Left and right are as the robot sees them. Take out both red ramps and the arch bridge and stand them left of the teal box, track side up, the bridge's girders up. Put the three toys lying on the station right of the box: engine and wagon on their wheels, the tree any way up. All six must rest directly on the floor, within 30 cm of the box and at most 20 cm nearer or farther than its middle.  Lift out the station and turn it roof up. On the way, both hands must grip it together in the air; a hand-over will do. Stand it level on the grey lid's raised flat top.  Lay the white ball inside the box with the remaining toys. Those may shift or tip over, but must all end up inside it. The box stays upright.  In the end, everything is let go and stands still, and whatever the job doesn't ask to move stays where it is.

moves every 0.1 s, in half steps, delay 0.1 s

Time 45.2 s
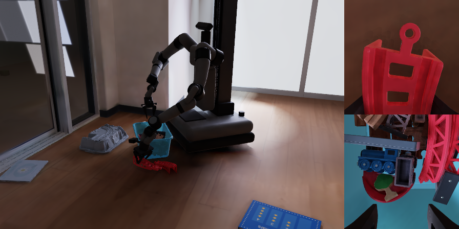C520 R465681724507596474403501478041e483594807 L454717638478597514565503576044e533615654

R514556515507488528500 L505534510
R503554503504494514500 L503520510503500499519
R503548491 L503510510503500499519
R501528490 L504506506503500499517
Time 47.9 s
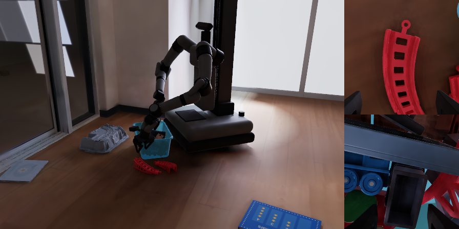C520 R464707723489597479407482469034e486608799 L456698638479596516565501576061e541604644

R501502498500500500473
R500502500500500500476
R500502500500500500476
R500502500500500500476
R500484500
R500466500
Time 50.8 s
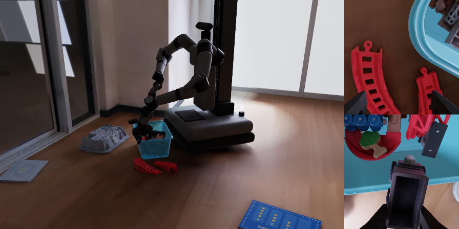C520 R463678743490597477402487487024e490586820 L456689654496597526574485566051e536599645

R501568611494538487490 L468476625515528482492
R498600589494540487490 L473478618513526481495
R506626555494538487490 L474476620513528481491
R511630529494532487490 L474476622513530481494
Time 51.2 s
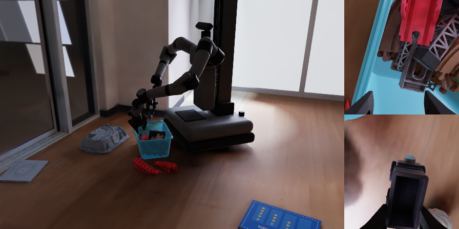C520 R462692764491596475401495516024e497586828 L452684679517592535582467547040e523598654

R511610504493524491490 L479490607511524487494
R507590498494518494490 L489506596508518490500
R504570495497510497490 L505528559504508495500
R502560494 L510538533
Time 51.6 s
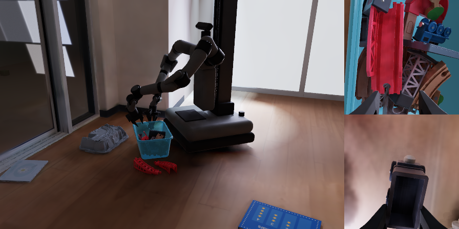C520 R463712768493596474405502532024e498599825 L449682699531587538584457533032e513598665

R503542491 L507530511
R503532492 L504520501
R498518493497500501519 L496510499e494494506
R498510495497500501519 L496508501e494494506
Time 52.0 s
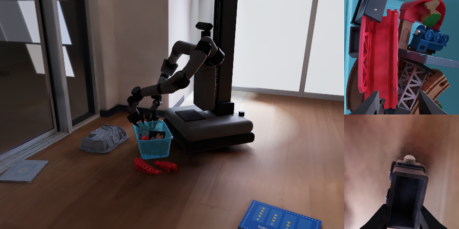C520 R464719768493596474406502533025e499605823 L451686701532587538583455532032e513600666

R499506496499500502517 L494506500
R499506497 L489500502
R501506498 L495504502
R501506498 L497504501
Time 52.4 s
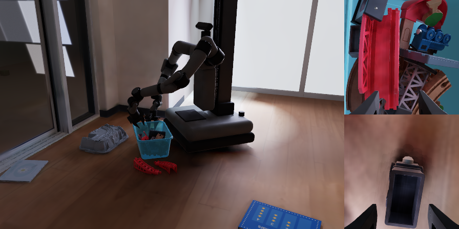C520 R463719767493596473406502533042e499605822 L451686701531587538584456532032e512600667

R501506498 L499504502
R499484502
R500464506
R500442511
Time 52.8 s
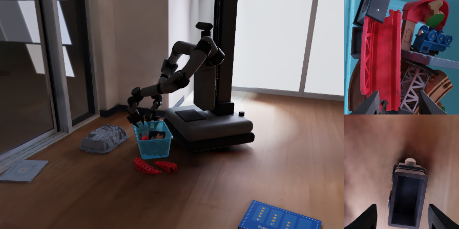C520 R464718766493596473405502532042e499604823 L451686701531587538584456532032e512600667

R497432514
R492420512
R493414513
R495432513
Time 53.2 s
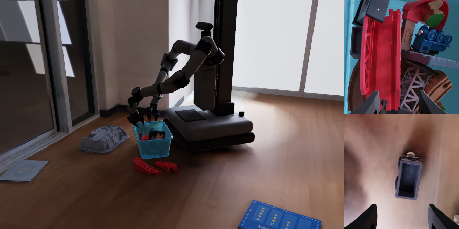C520 R465704767493596472405503532042e499594827 L451686701531587538584456532032e512600667

R495452513 Le494492504
R500480511 Le494492504
R502494507
hold
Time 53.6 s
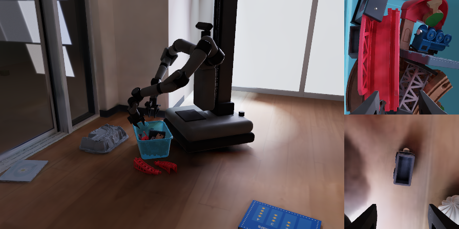C520 R464696768492596473405502532042e499587829 L451687701531587538584456532032e512599667

hold
R501500504
hold
hold
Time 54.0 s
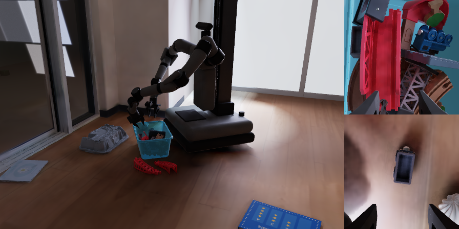C520 R464696769493596473405502533042e499587829 L451686701531587538584456532032e512598667

hold
L501504498
L501504498
hold
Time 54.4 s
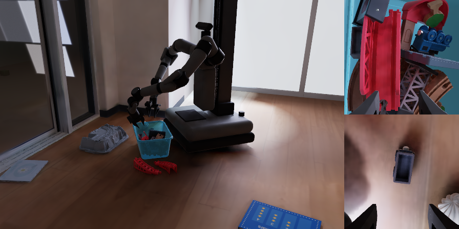C520 R464696769492596473405502533042e499586829 L451686701531587538584456532032e512598667

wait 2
L511528504496502499500
L520554509494504500500
L524562517
L530564523
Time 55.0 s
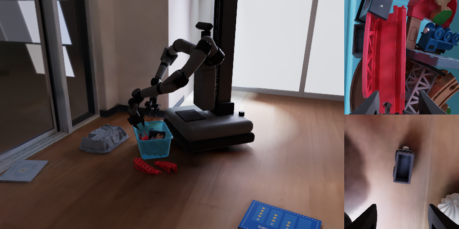C520 R464695769492596473405502533042e499586829 L452691702531589535585458532032e511600669

L522550516
L515536512
L508520507498500499468
L505510504498500499468
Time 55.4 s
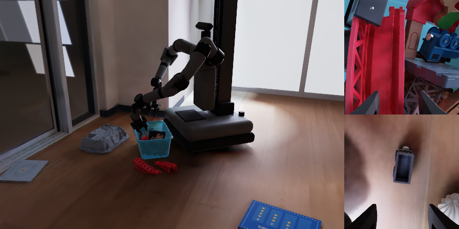C520 R464695769492596473405502533042e499586829 L455699705531588535585458532025e512604671

L504508501500500500484
L504506499
L503506499
L503506499
L503498484
L505488468
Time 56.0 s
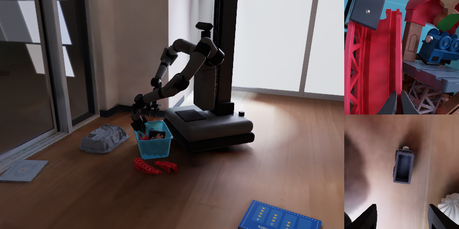C520 R464695769492596473405502533042e499586829 L456699705531588535585458532003e512604671

L505472462
L505460462
L502432477
L501412492
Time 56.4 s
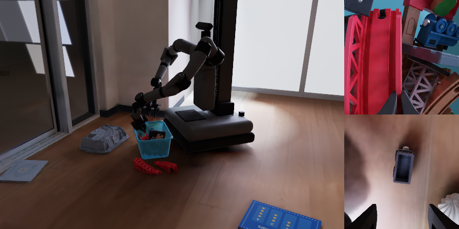C520 R464695769492596473405502533042e499586829 L457694700531589534585458533003e515601665

L498404495
L498406493
L503430491
L503448492
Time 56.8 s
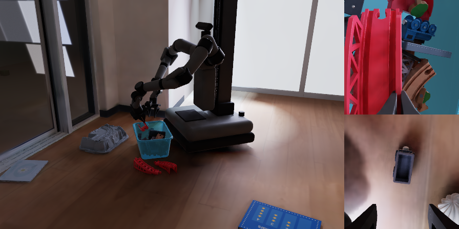C520 R464695769492596473405502533042e499586829 L456677700530589534585459532003e516593659

L506474496
L505490498
L506496500
L506496500
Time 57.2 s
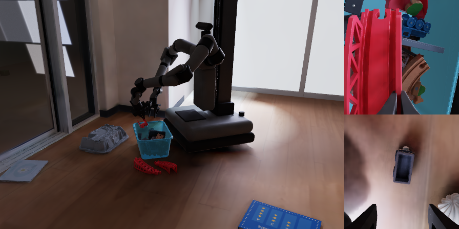C520 R464695769492596473405502533042e499586829 L456672699530589534585459533003e516589658

L506496500
L506496500
hold
hold
hold
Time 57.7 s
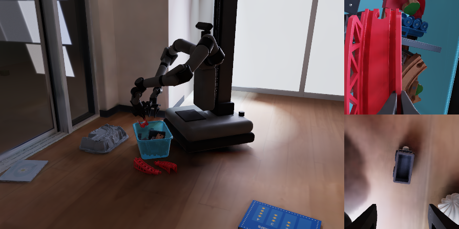C520 R464695769492596473405502533042e499586829 L456672699531589535585458532003e517589657

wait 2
R503478492503488499500 L524502481502498505498
R503454484508478496500 L546500461504496512498
R501458454511466498500 L571506425503490520498
R501476430515460501500 L590512407504486525498
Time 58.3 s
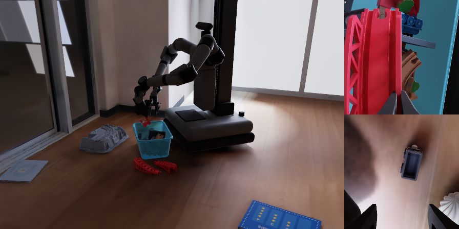C520 R465690767497597478403502523042e498585828 L462669695525589537587462531003e525587650

R518490394512454496507 L600512404506484525498
R522496376511452493507 L598510403506486525498
R513496373511452498507 L595506406506486525498
R510496376513452498500 L597506405506486525498
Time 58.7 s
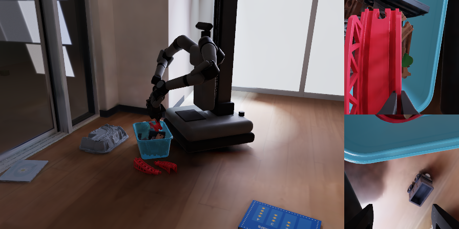C520 R469689750506599490400505492048e490590817 L481669679505590543590477536003e551579636

R513498386513452498505 L600508408506486525498
R506498398513454498500 L604508409505486523498
R504526429509468499500 L602508411507486524498
R502554452504480501500 L597506411506486525498
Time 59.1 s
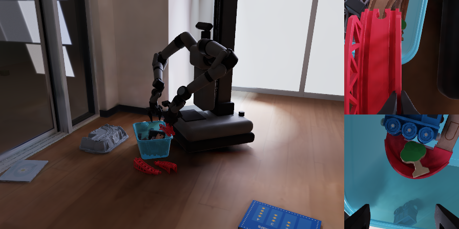C520 R472689731510599503408510462053e480594798 L500669662485586548590492542003e572566635

R509558480503490499500 L592544414503486520498
R521554495 L584576424504488518498
R513528494 L551610463503494510498
R506514496 L523630495
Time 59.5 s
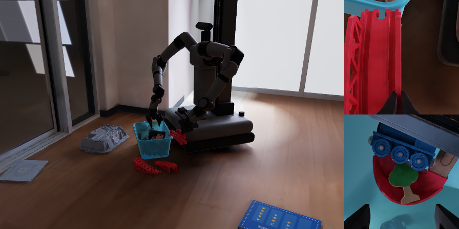C520 R472698727509599506411510457053e479598791 L517677645469582548587504549003e577565636

R502504494 L495630515
R502504494 L492624516
R502504494 L500606511
R502504494 L500588513e495590509
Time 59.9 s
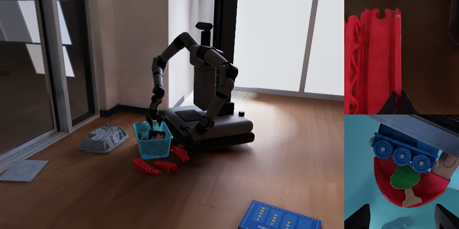C520 R473699727509599506411511456053e479599791 L518701644469582549587503549003e572584635

R502506494 L494566511e500572511
R501504496 L505560510
R503504499 L516548514
L508536513
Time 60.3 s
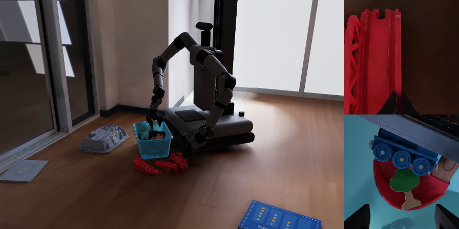C520 R473699727509599505411511456053e479599790 L517713644468581548586504550003e571596636

L497518508502502501519
L499510504502502501519
L502508505502500501514
L503508503
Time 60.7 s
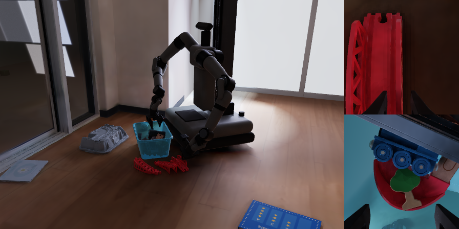C520 R473699727509599505411511456053e479599790 L517715645468581549587504550020e570599637

L503508503
L503508503
L503508503
L503486497
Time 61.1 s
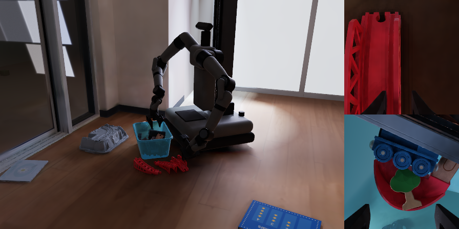C520 R473699727509599505411511456053e479599790 L518716645468581550587504550020e571599637

L505466491
L507444486
L500430477
L498416476
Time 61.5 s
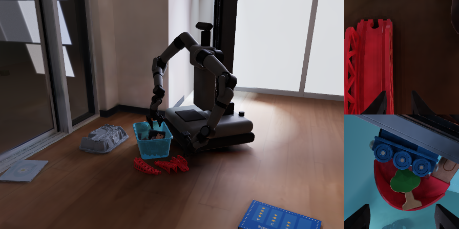C520 R473699727509599505411511456053e479599790 L520709646469580551587502549020e572593636

L501414479
L502432482
L500452483
L501476492
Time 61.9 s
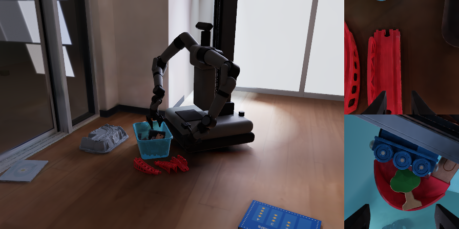C520 R473699727509599505411511456053e479599790 L520695643468580550587504550020e574580634

L501492498
hold
hold
R495526507497498501496
R491550514496496501500
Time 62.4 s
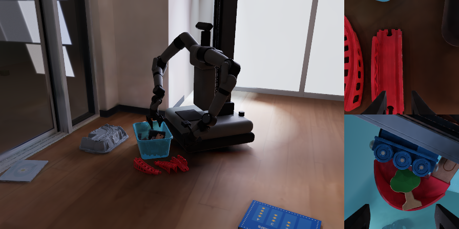C520 R473700726509599505411510455052e480600790 L520693643468580550587504550020e575578634

R496562518
R499556510
R502540501
R504528495
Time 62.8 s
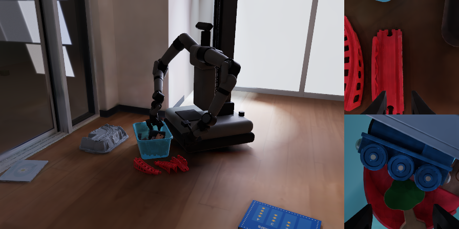C520 R472710729509599504412510454049e482605790 L520692643468580550587504550020e575577634

R500518500500500500460
R496508499500500500460
R496502499500500500465
R496502501500502500467
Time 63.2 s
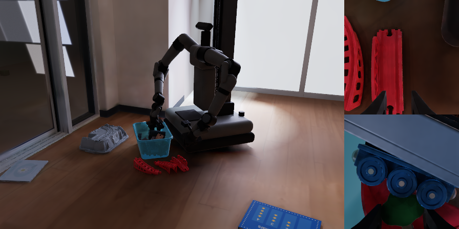C520 R473713729510599504412510454033e482607789 L520692643468580550587504550020e575577634

R496502501500502500467
R496502501500500500467
R496484505
R495464509
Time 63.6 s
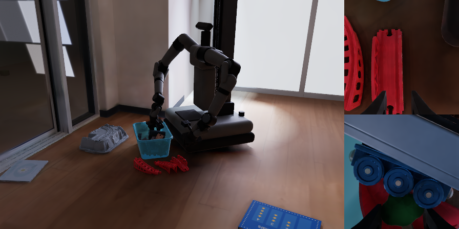C520 R473712728510599503412510454033e482606790 L520692643468580550587504550020e575577634

R493434508
R490416511
R493408508
R492410510
